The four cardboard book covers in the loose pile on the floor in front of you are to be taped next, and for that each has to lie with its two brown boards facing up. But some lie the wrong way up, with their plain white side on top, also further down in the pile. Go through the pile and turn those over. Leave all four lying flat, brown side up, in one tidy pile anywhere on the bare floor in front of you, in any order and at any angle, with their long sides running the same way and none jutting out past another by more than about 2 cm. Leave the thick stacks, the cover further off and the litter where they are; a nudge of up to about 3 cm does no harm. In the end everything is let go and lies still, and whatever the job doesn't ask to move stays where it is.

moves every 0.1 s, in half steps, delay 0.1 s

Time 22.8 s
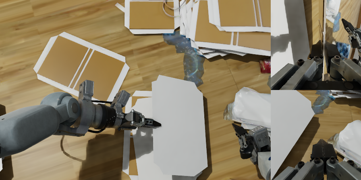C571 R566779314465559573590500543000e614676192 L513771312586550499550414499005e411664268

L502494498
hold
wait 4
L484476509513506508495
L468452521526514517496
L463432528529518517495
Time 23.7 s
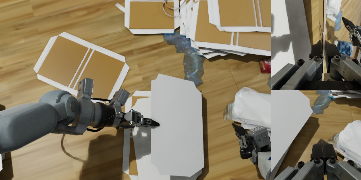C571 R566779314465559573590500543000e614676192 L509767314583556500556418490005e407657270

L468432523529518517495
L466440521529518517496
L466440522528518517496
L463444524527516519496
L461446526529516519496
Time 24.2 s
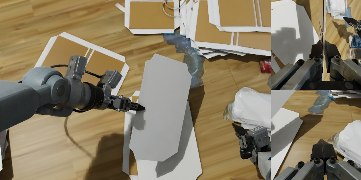C571 R566779314465559573590500543000e614676192 L498752321572569504565435461005e398639270

L462452522529518519496
L461456524529518519496
L461460526529518517496
L461462526529518517496
L459470525527516519496
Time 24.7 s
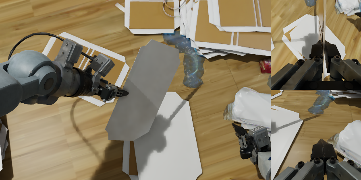C571 R566779314465559573590500543000e614676192 L487742328560579514566461436005e393625269

L459474525527516519496
L459480525529516519496
L457484525529516519496
L459490523527518519496e486488485
L459496527527518519496e488494486
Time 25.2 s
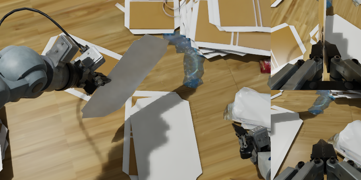C571 R566779314465559573590500543000e614676192 L476737335549583527559492419005e390617266

L461502528529516519496
L461506526529516519496
L460514519527516519496
L459520523527516519496
L462526522527516519496
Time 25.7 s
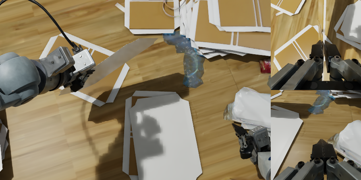C571 R566779314465559573590500543000e614676192 L465739343539581543545524414005e388616264

L462532522527516519496
L462540520527516519496e500528500
L460544519527516519496e500534502
L462548520527514519496
L462550522527514521496
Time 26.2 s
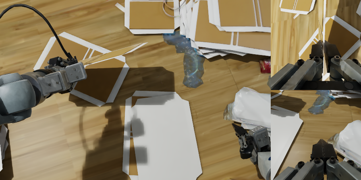C571 R566779314465559573590500543000e614676192 L456748350533574559525553419005e389622265

L466556519527516521496
L462560518527516521496
L463566516527516521496
L464566518527516519496e518572503
L465568516527516519496e520578499
